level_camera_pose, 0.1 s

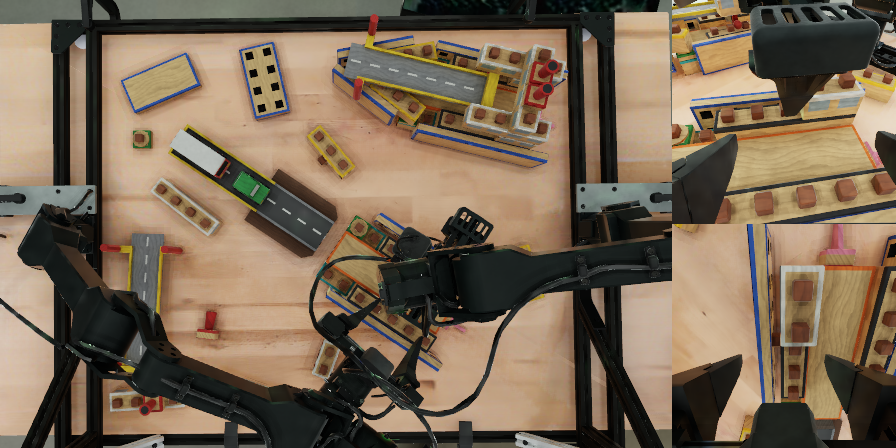R 152 750 -52, -1 100 -1, -55 -2 -84, 75. L 88 721 -137, 62 43 65, 74 -4 -67, 79. Camera 851, 0 100 2, 100 0 0
R538688237499600499445498416075 L522680216562543565574496433079

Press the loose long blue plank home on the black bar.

R538688237499600499445498416076 L522680216562544565574496433080
